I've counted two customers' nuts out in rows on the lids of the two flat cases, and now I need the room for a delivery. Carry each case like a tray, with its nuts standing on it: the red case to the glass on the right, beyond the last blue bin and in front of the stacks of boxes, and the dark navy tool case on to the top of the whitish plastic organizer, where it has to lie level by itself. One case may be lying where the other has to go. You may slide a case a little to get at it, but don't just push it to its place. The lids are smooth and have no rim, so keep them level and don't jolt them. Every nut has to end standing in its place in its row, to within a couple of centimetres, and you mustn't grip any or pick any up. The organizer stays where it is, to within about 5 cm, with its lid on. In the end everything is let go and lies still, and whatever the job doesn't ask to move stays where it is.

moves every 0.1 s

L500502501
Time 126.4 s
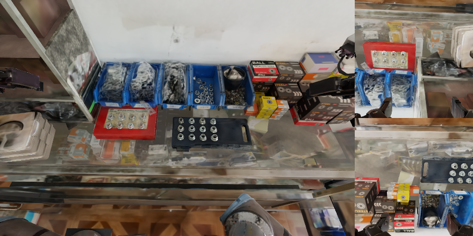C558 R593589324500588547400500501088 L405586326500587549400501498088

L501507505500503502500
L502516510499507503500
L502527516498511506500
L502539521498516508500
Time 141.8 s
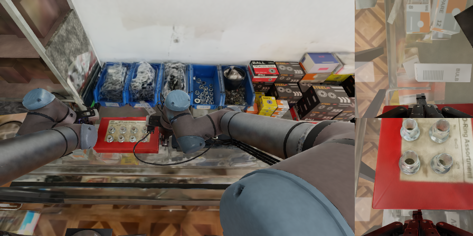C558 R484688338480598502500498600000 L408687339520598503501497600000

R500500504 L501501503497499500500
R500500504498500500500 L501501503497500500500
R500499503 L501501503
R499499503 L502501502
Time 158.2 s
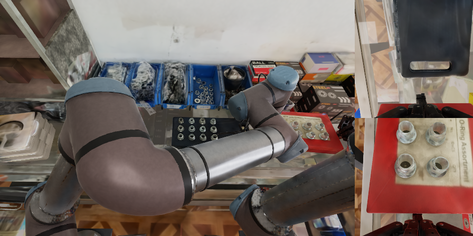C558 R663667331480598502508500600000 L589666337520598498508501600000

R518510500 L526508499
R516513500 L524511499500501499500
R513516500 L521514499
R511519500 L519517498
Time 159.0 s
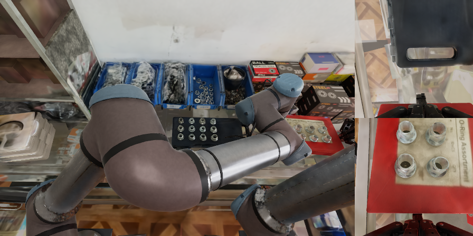C558 R670674331480598502508500600000 L596674338520598498508501600000

R497526499 L505524498
R496526499 L504525498
R496526499 L504525498
R496526499 L504524498
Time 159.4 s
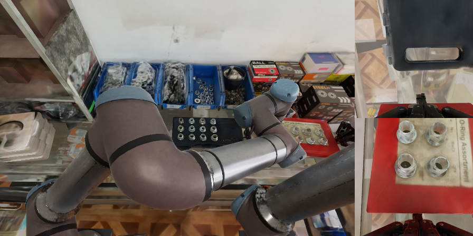C558 R670680331480598502508500600000 L596680338520598498508500600000

R496524499 L503522498
R496522499 L503520498
R496518499 L503517498
R496516498 L503514498
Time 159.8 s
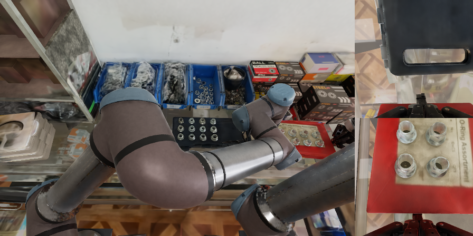C558 R670685331480598501508500600000 L596685338520598498508500600000

R496512498 L503512498
R495510498 L503509498
R500507498 L499506498
R504504498 L495503498
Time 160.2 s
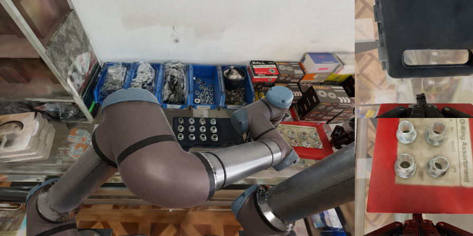C558 R670688331480598501508500600000 L596687338520598498508500600000

R505492498 L493491498
R506479498 L493479499
R503459499 L491458500
R499441499 L489443500
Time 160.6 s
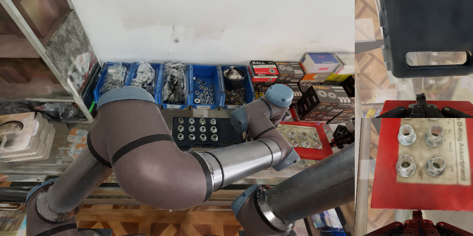C558 R671684330479598501508501600000 L595683337520598498509500600000

R483433500 L476435501
R468431500 L465432501
R456436500 L455438501
R449443500 L448445501
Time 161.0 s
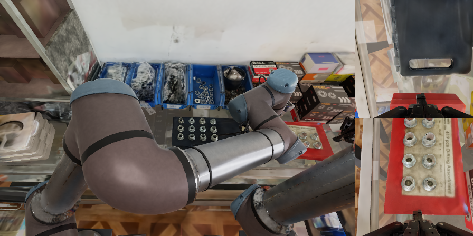C558 R665668331479598501508500600000 L588667337521598498509500600000

R454456499 L454458501
R462467499 L461468500
R474479499 L474480500
R484487499 L483488500
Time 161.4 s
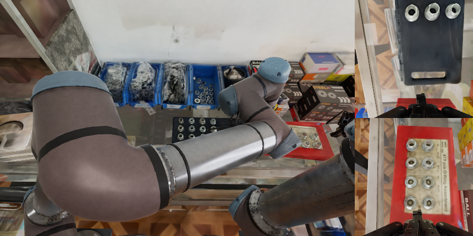C558 R656660331479598501508500600000 L579659337521598498509500600000

R490493499 L490494500
R494496499 L495497500
R496498499 L497499500
R497499499 L498499500
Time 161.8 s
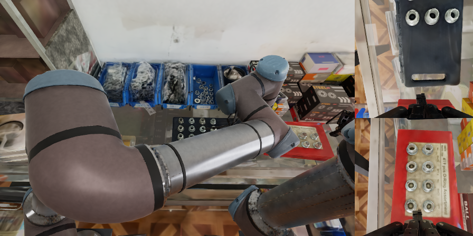C558 R655658331479598501508500600000 L577657337521598498509500600000

R498499499
hold
hold
hold
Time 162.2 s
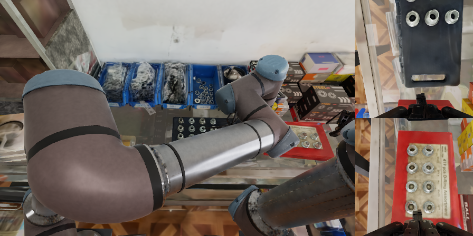C558 R654658330479598501508500600000 L577657337520598498508501600000

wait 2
L495501503
L479503512500500499500
L454505523500500497500
L426508534500499495500
L397511540501499492500
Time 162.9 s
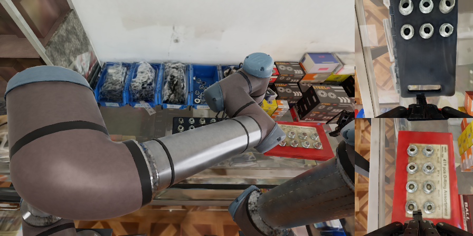C558 R654658330479598501508500600000 L567658342522597498508501600000

L371514541502498491500
L394512531502499492500
L381513524502498491500
L373515515503498491500
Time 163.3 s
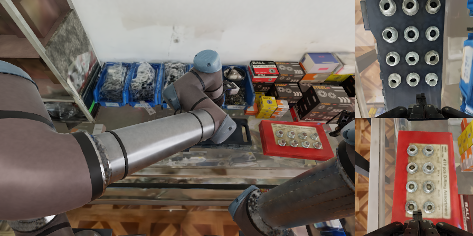C558 R654658330479598501508500600000 L539662351529596499507499600000

L398512509502499493500
L389513502504499492500
L388514494504499492500
L387515488505499492500
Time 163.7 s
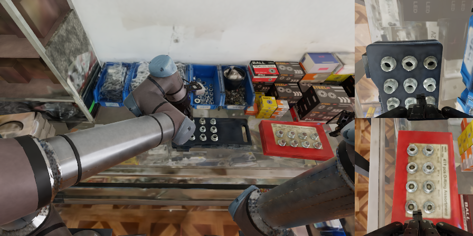C558 R654658330479598501508500600000 L512665352535593502506496600000

L397514484505498493500
L420511484504499494500
L447507488503499496500
L469504492
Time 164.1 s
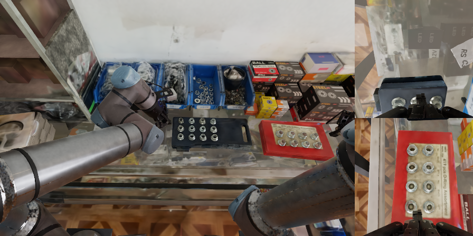C558 R654658330479598501508500600000 L491668348540591505504492600000

L484502496
L493501498
L497500499
hold
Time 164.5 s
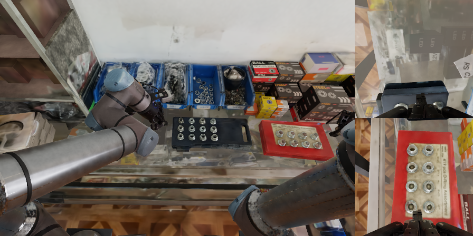C558 R654658330479598501508500600000 L488668348541591506504492600000

hold
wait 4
R481502508502500501500
R434506526504499505500
R371511542507498511500
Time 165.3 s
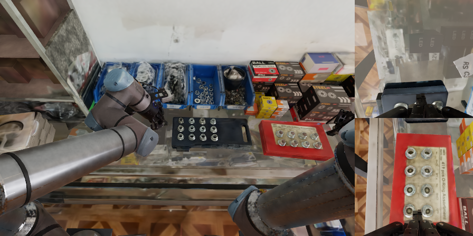C558 R649659333478597503508499600000 L488668348541591506504491600000

R380510538506498511500
R340512537507496515500
R377509523505497512500
R360509516504496514500
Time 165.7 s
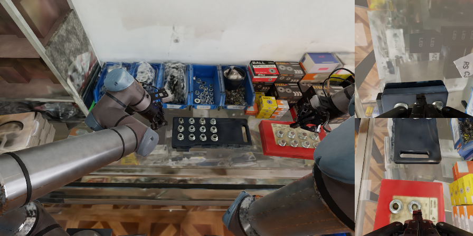C558 R616661342467594507506494600000 L488668348541591506504491600000

R396507508502497511500
R407506503501498510500
R437504500501499507500
R459502499501499504500
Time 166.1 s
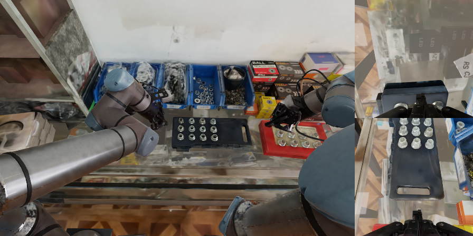C558 R593663344460591508504493600000 L488668348541591506504492600000

R477501499
R488501499
R494501499
R497501499
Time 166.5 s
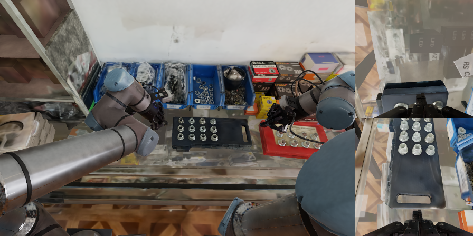C558 R589663344458591508504493600000 L488668348541591506504492600000

R498500499
hold
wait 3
R500504500 L500502500
R500507500 L501505500
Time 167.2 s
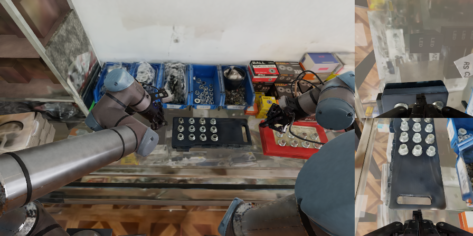C558 R589663343458591508504492600000 L488668348541591506504491600000

R499512500 L501508500
R498517500 L501512500
R498521500 L502514500
R497523500 L502516499
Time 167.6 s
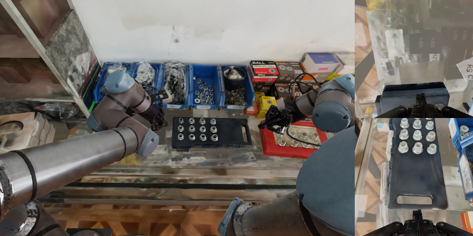C558 R588666343458591508504492600000 L488670348541591506504491600000

R497524500 L502516499
R497525500 L503517499
R497525500 L503517499
R497525500 L503517499
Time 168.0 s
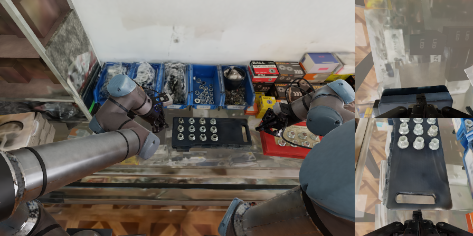C558 R588672343458591508504492600000 L489674348541591506504491600000

R497524500 L503517499
R497523500 L502517499
R498519500 L502514499
R498518500 L502514499
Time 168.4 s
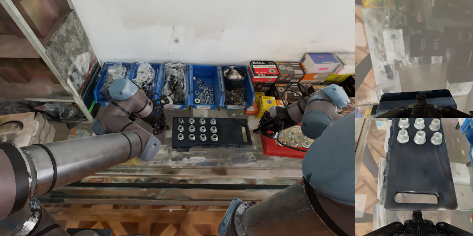C558 R587677343458591508504492600000 L489678348541591506504491600000

R498517500 L502514499
R498516500 L502514499
R498513500 L502511499
R499512500 L502511499
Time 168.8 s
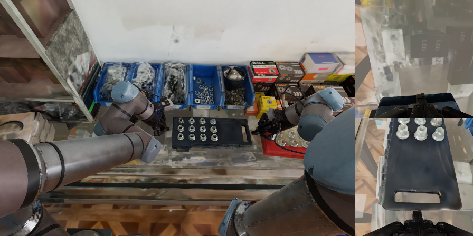C558 R587681343458591508504492600000 L490681347541591506504491600000

R499511500 L502510499
R499511500 L502510499
R499511500 L502510500
R499510500 L502509500
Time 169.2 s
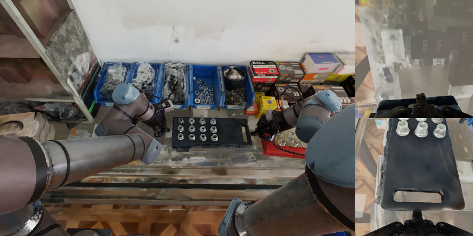C558 R587683343458591508504492600000 L490683347541591506504491600000

R499509500 L502509500
R499509500 L502508499
R499508500 L502508499
R499508500 L502507499
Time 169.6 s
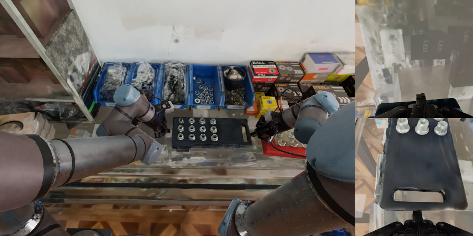C558 R586685343458591508504492600000 L490685347541591506504491600000

R499507500 L502507499
R499506500 L501506500
R499506500 L501506500
R499505500 L501505500
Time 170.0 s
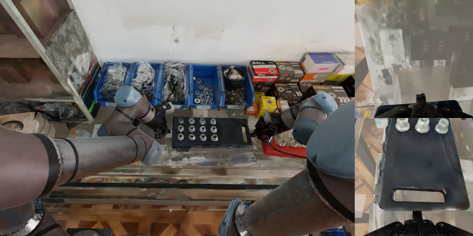C558 R586686343458591508504492600000 L490686347541591506504491600000

R499505500 L501505499
R499504500 L501504499
R498504500 L502503499
R497503500 L503502499
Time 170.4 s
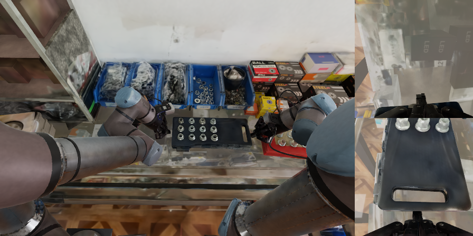C558 R586687343459591509504492600000 L491687347541591506504491600000

R497503500 L504502499
R496503500 L504502500
R496502500 L505502500
R495502500 L505501500
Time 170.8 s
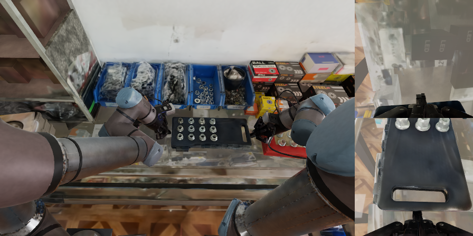C558 R585687343459591509504492600000 L491688347541591506504492600000

R496502500 L505501500
R497502500 L504500500
R498502500 L503500500
R498502500 L502500500
R498501500 L502500500
R499501499 L502500500
R499501499 L502499500
R499501499 L502499500
R498501499 L502499500
R498500499 L502498500
R497500499 L503497500
R497497499 L503492500
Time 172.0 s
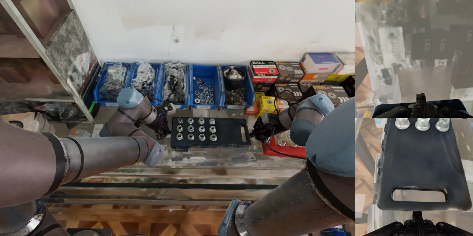C558 R585687343459591509504492600000 L492688347541591506504492600000

R497494499 L504488499
R497490497 L503484497
R497487495 L504481495
R497487495 L504482495
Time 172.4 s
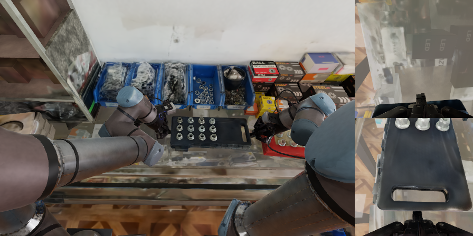C558 R585686343459591508504493600000 L492686347540591506504492600000

R497489495 L504484495
R497492496 L504489496
R497495497 L504492497
R497498498 L504494498
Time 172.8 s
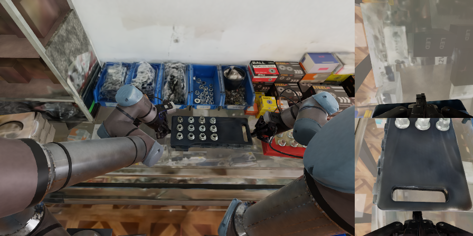C558 R585683342459591509504492600000 L492683346540591506504492600000

R497499498 L504495498
R497500499 L503496499
R497500499 L503496499
R497500499 L503496499
R497500499 L503496499
R495499497 L502496498
R494498495 L501495496
R491496491 L498493491
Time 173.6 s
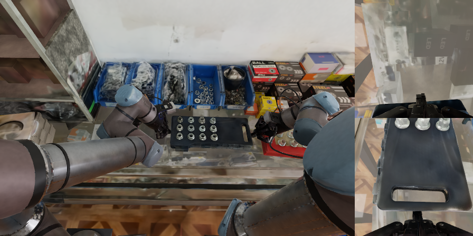C558 R584683341459591509504492600000 L492683345540591506504492600000

R489494488 L496491488
R487493485 L493489485
R485492484 L492488483
R484492483 L490488482
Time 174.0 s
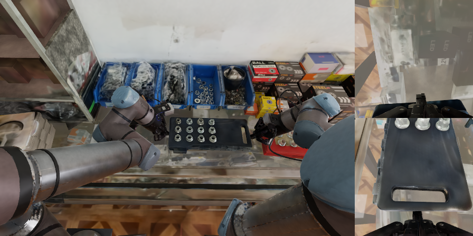C558 R582681338459591509504492600000 L489681342540591506504492600000

R482492483 L489488482
R481493484 L487489483
R479493486 L485490484
R477494487 L483491486500500499500
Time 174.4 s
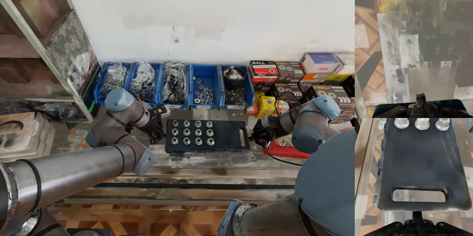C558 R579679335459591509504492600000 L486679338540591506504492600000

R476494489499499502500 L482491488
R475495491 L481492489
R474496492 L480493491
R474497494 L479494493
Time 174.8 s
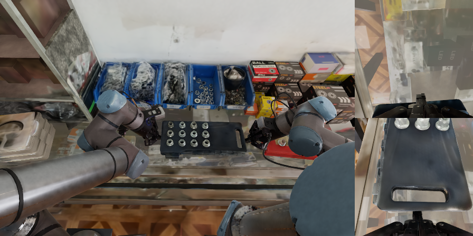C558 R574678332459591508503493600000 L481678335540591506503492600000

R473497495 L479495494500499499500
R473498497 L478496496
R472499499 L478497497
R472499500 L478497498
